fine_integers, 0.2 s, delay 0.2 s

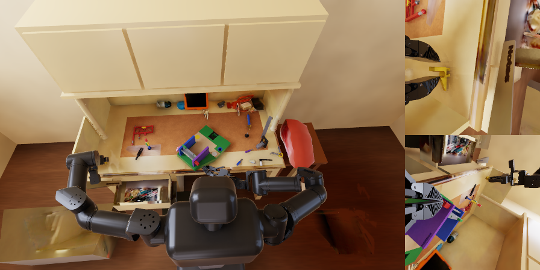R 370 9 98, 52 83 -17, 78 -39 50, 0. L 489 632 41, 49 6 -87, -14 99 -1, 27. Camera -165 36 1249, 55 -2 -83, -5 -100 -1
37012,895,9836,-15775,-15257,-17925,0,48901,63198,4069,-1831,26234,329,2663

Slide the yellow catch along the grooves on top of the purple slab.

37015,893,9837,-15784,-15253,-17946,0,48879,63172,4771,-1824,26257,346,0
